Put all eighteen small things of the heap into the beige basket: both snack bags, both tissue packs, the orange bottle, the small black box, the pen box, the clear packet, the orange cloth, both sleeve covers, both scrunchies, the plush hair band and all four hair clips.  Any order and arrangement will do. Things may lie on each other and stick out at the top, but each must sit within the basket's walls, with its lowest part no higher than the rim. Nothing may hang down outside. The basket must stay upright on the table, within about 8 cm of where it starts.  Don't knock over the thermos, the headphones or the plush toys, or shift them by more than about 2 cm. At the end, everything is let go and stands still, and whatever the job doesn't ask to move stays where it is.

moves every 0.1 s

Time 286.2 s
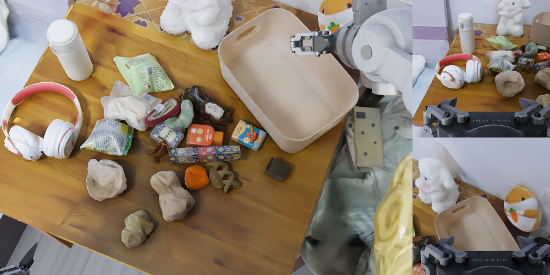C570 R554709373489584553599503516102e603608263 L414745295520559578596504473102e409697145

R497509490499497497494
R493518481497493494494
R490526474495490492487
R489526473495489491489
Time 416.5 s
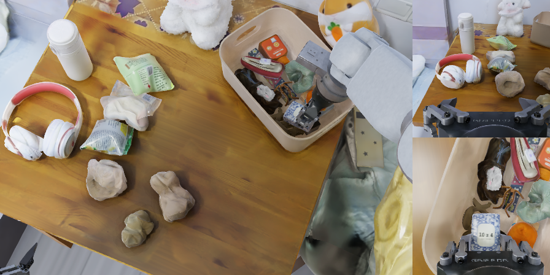C570 R558774361485599503553506585047e578642291 L414745295520559578596504473102e409697145

R499508500
R499505501
R499503501e503505500
Re504504499
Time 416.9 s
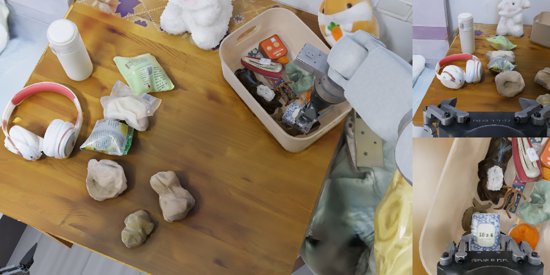C570 R557776362486599503552505585047e578644292 L414745295520559578596504473102e409697145

hold
hold
hold
hold
hold
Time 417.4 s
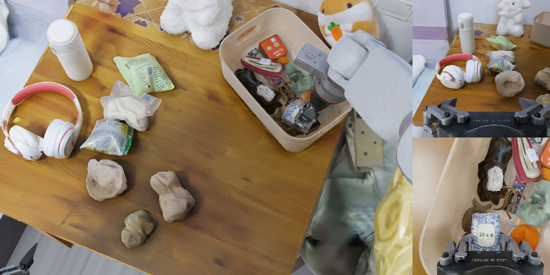C570 R557776362485599503553506585047e579644292 L414745295520559578596504473102e409697145

R501500499499500500516
R501500500500500500516
R500500500500500499514
R499500499500500500505
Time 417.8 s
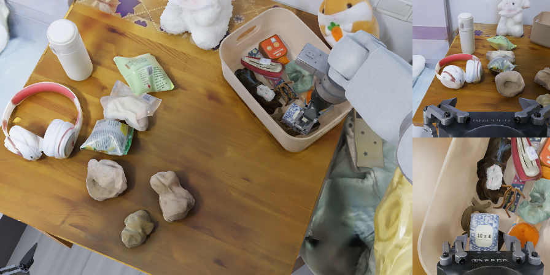C570 R558776362486599502553506585061e579644291 L414745295520559578596504473102e409697145

hold
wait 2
R501486499
R504472498
R503456497500502500500
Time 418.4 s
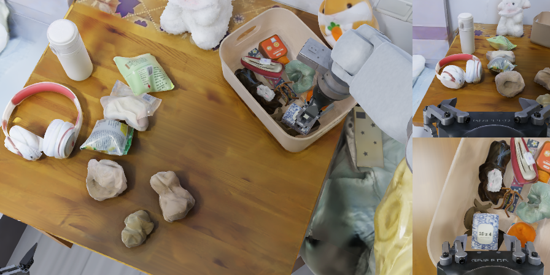C570 R557771361485599502552506585061e580640291 L414745295520559578596504473102e409697145

R501450492499505499500
R484454484499506499500
R471463478500507499500
R463480474499506500500
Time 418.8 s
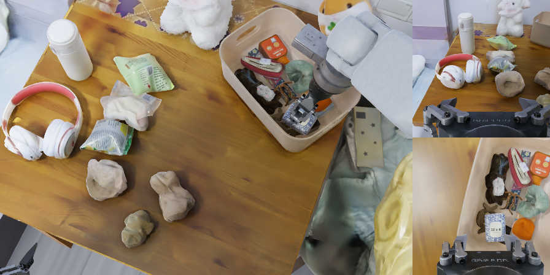C570 R553753356487599503561505579061e582624285 L414745295520559578596504473102e409697145

R465491476499506500500e483475495
R468497478500505500500e477479498
R470501479500504498508
R471504479500506499508
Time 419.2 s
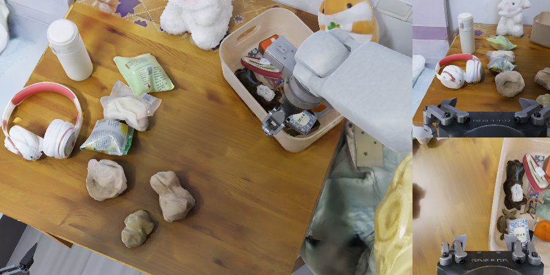C570 R538751348488599505569505572065e575616284 L414745295520559578596504473102e409697145

R467506479500506500506
R467506479500505500506e482493501
R466508479500505500505e479495503
R469509481500506499500
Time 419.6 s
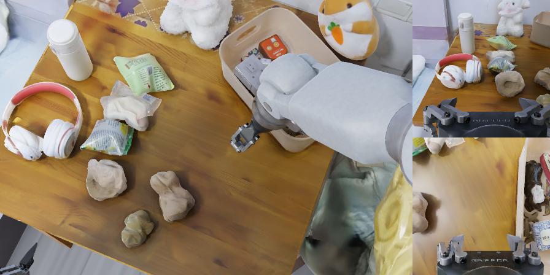C570 R525754340488599507576505565072e569615284 L414745295520559578596504473102e409697145

R469510481500506499505
R467511480499505499505
R467511479499505499500e493512507
R467511481499505499506e498516508
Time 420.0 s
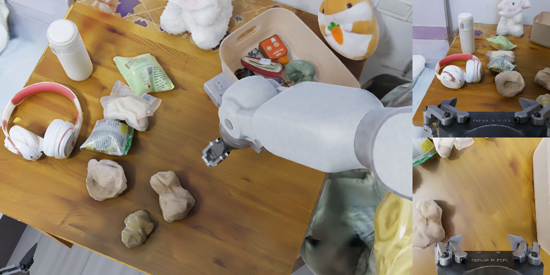C570 R514757335491599508581503559077e564616286 L414745295520559578596504473102e409697145

R465511479498506501505
R467511481499506500500
R467511481499505499500e492520510
R467511481498504498500e496526511
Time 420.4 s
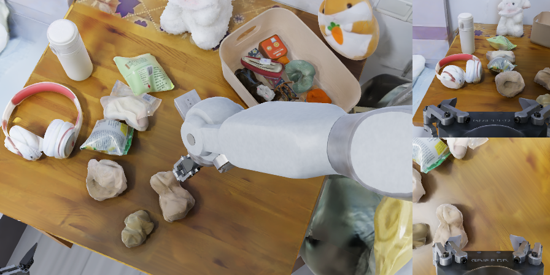C570 R500762327493599507586503550081e560623290 L414745295520559578596504473102e409697145

R468511481497505500500
R479506490499503500500
R484506492499502499500e501521507
R486507494e505526508
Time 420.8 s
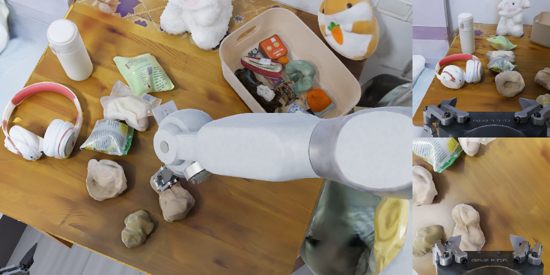C570 R493764323495600506588502547081e558629292 L414745295520559578596504473102e409697145

R483508491498502500500
R488506494
R489504496499501500500e505522505
R492504496e512527505
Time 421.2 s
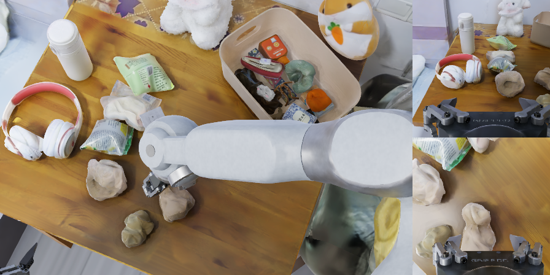C570 R487766320495600505589502545081e558637294 L414745295520559578596504473102e409697145

R492504496499502501500
R493503496499502500500
R493503497e505523503
R493503497e509528503
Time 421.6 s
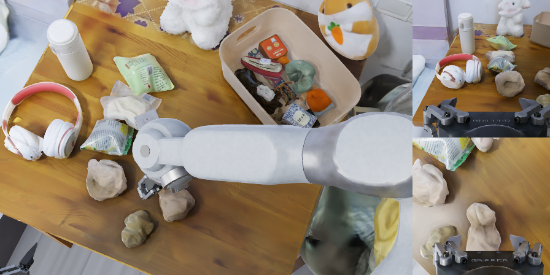C570 R485767319496600504590502544081e560643295 L414745295520559578596504473102e409697145

R495503497
R498501499
hold
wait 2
R500512503500501499500
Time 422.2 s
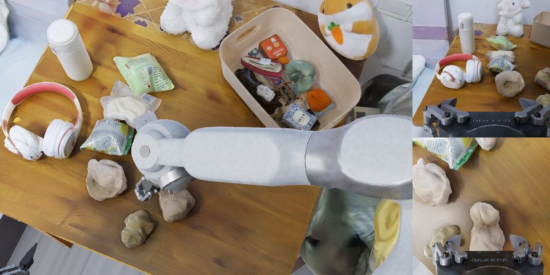C570 R484768319495600503590503543081e562648295 L414745295520559578596504473102e409697145

R499522505
R499518502e503529501
R499515500e507530500
R497516499
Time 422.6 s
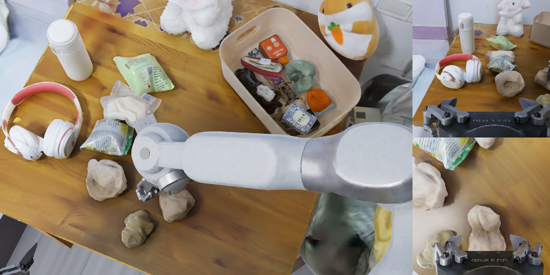C570 R483775320496600504590502543081e562657296 L414745295520559578596504473102e409697145

R499516500
R500513500
R499511500
R499510499
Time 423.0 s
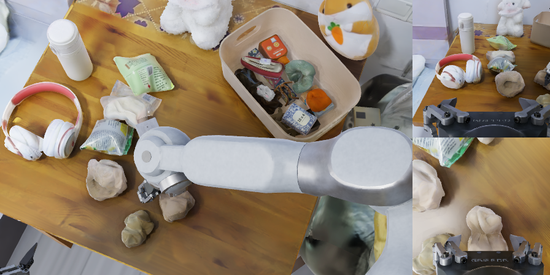C570 R484780320496600503591502542081e562660296 L414745295520559578596504473102e409697145

R499509500
R499508499e499509499
R499508499
R499506499
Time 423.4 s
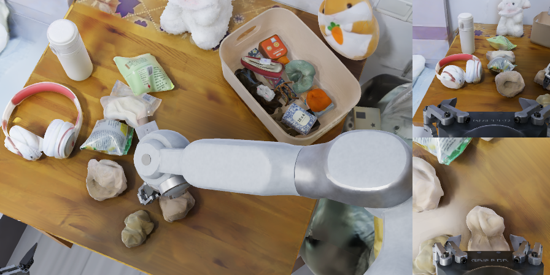C570 R483783320496600504591502542081e561663296 L414745295520559578596504473102e409697145

R500503501500500500460
R500501500500500500460
R500501499500500500460
R499501499500500500460
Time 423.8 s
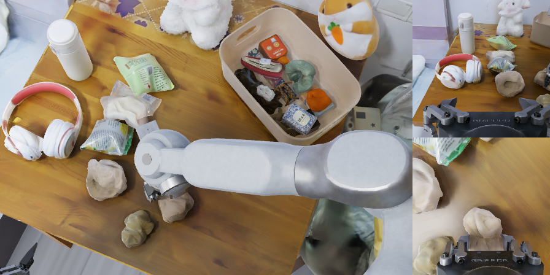C570 R483783320496600504591502542052e561664296 L414745295520559578596504473102e409697145

R499501499500500500460
R500501499500500500460
R500500499500500500460
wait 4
R500486500
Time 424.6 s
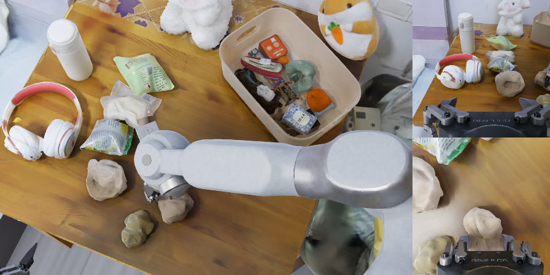C570 R483783320496600503591502542052e562663295 L414745295520559578596504473102e409697145

R500471501501500501490
R503455511505496503490
R509448517507492504490
R516452527508489504490
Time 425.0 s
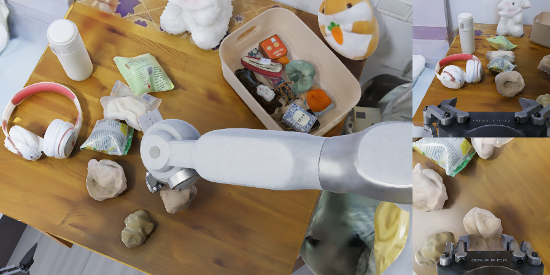C570 R486767324492599509587502550052e569653295 L414745295520559578596504473102e409697145

R521459535509487503490
R523472534507489502490
R521479531506491501490e512470493
R520484530506491501490e502462494
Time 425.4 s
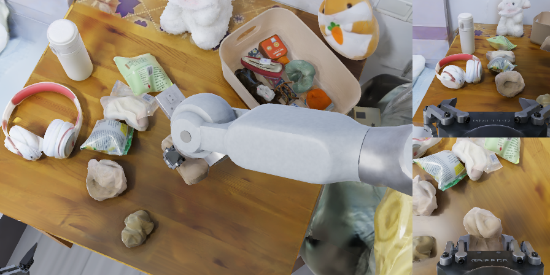C570 R493757336486598517577500564052e577643292 L414745295520559578596504473102e409697145

R516489523505495499490
R516492522504495498490
R517492525504492499490e497480496
R523489534506491498490e497477495
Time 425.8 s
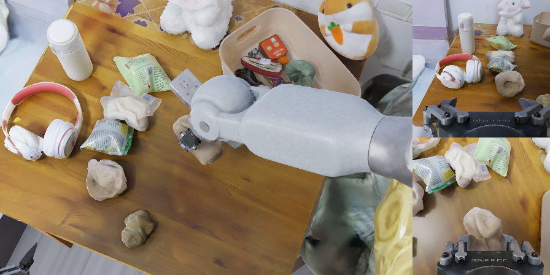C570 R500753345485597521570495572051e577634290 L414745295520559578596504473102e409697145

R516492524504495498490
R514494522503495498490
R516495526504491498490e489483498
R523493533505491497490e485480497
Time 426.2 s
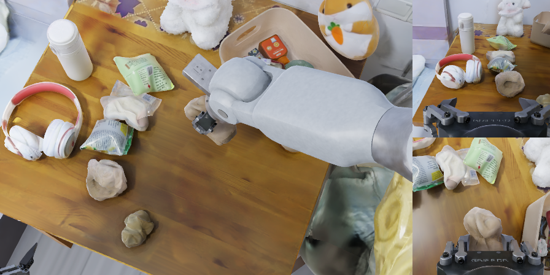C570 R505752353484596524562491578051e575629289 L414745295520559578596504473102e409697145

R518494524504495496490
R515495523503495497490
R516496527503491497490
R523495535505491496490e487495501
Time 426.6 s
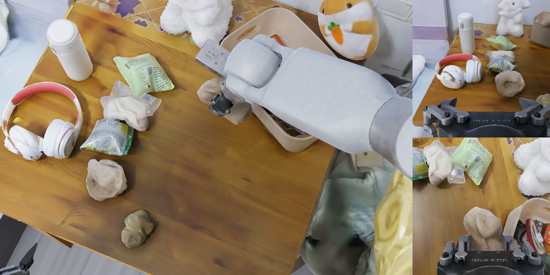C570 R513750365486595527551483584051e572626289 L414745295520559578596504473102e409697145

R515497523503495497490e487494501
R515497522503495497490
R516497528504492497490
R523498534505491496490
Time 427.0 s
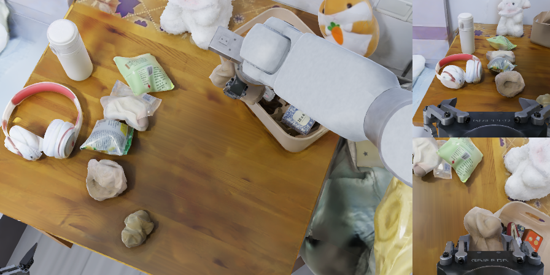C570 R520749374487594531541477588051e568626290 L414745295520559578596504473102e409697145

R514499522503495497490
R514500522503495498490
R516501527504492497490
R524501534505492496490
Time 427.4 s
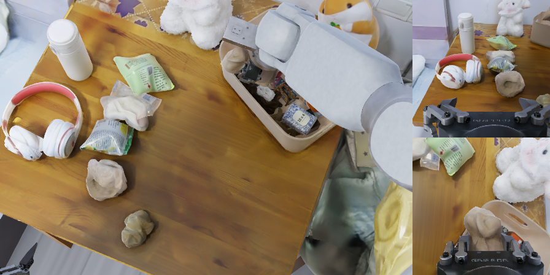C570 R526750384487593534530471591051e567630291 L414745295520559578596504473102e409697145

R515500522503495498490e507516503
R514503522503496498490e508520504
R515506526503494499490
R521507532504493497490
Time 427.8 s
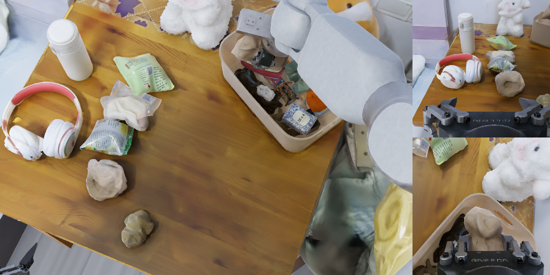C570 R533752394487592536520467592051e568637293 L414745295520559578596504473102e409697145

R515503522503496497490
R512509520503496498490e501524504
R513517523504494498490e500534505
R516522523503495499490
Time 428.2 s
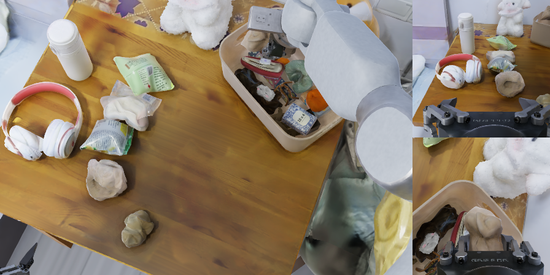C570 R538757402487591539511462592051e567647295 L414745295520559578596504473102e409697145

R513514516502497498490
R505512510
R502515505501499500490
R502518502
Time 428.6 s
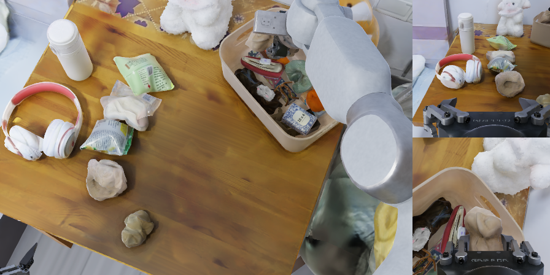C570 R540762405487591540508460591051e564655296 L414745295520559578596504473102e409697145

R503514502501500499490
R501510503
R500508502e501513499
R501507502500499500490e502513499
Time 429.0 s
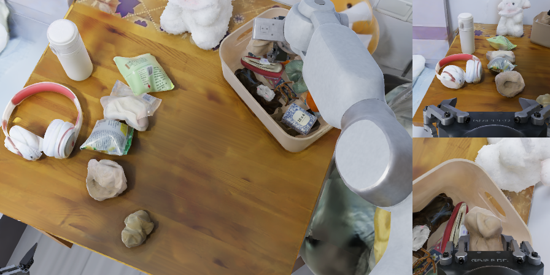C570 R541768406488590541506460591051e564660296 L414745295520559578596504473102e409697145

R500506502
R504506503
R501506502
R499504501
